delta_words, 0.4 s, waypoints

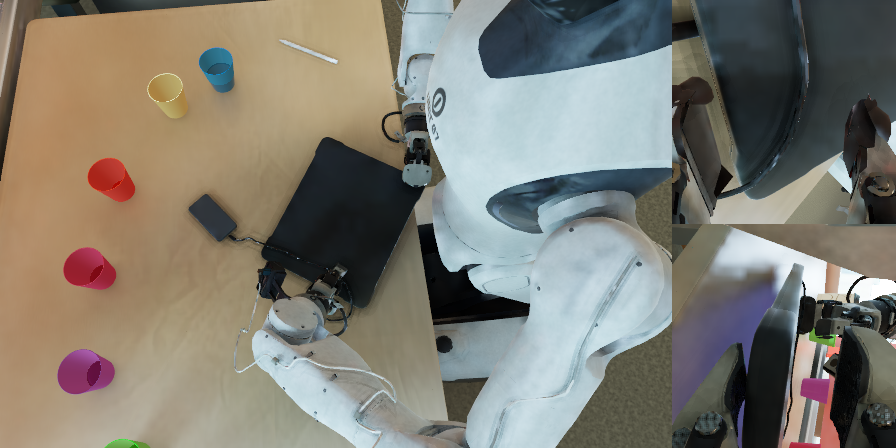R 170 929 437, -8 21 -97, -2 -98 -21, 43. L -3 953 230, 31 78 55, 38 -63 68, 60. Camera 993, 0 94 35, 100 0 0

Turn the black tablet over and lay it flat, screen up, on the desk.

R left 10 up 3 near 4 tipnear 3 tipright 1 close 25 L right 2 up 1 away 1 tipaway 0 close 1
